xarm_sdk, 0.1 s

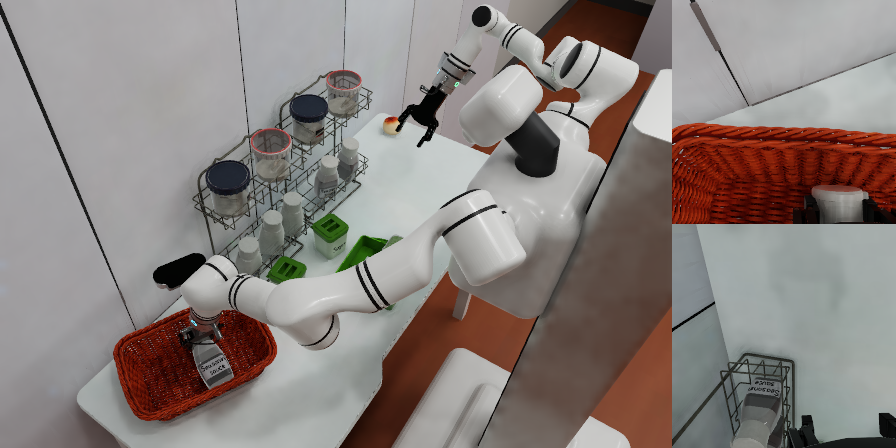R 378 -322 179, 25 50 -83, -96 1 -28, 61. L 458 388 59, 35 -5 -93, -34 -94 -8, 42. Camera -144 757 1102, 39 -56 -73, -82 -58 1
right.set_servo_cartesian([377.6, -322.1, 179.1, -161.3, 28.6, -81.4])
right.set_gripper_position(842)
left.set_servo_cartesian([457.6, 387.7, 58.7, -175.1, -20.4, -21.8])
left.set_gripper_position(578)

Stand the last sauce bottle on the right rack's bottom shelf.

right.set_servo_cartesian([377.6, -322.1, 179.2, -161.3, 28.5, -81.3])
right.set_gripper_position(848)
left.set_servo_cartesian([448.6, 393.1, 82.3, -174.5, -20.1, -22.3])
left.set_gripper_position(560)
